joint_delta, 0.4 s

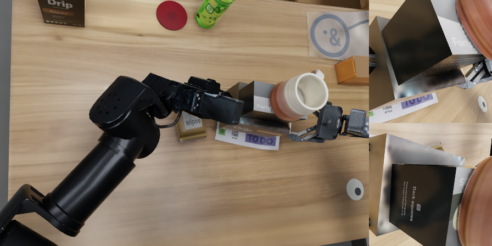R joints 34 -49 -6 -109 -6 -8 53, 304 -266 116, 30 74 -61, 95 -22 21, 74. L joints -8 19 -40 -101 -24 2 -55, 343 -97 121, 6 -85 -52, -89 20 -42, 4. Camera 180 213 762, 16 -30 -94, -7 -95 29

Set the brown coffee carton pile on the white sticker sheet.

R526506473552483432509499 L467477434536510505542499
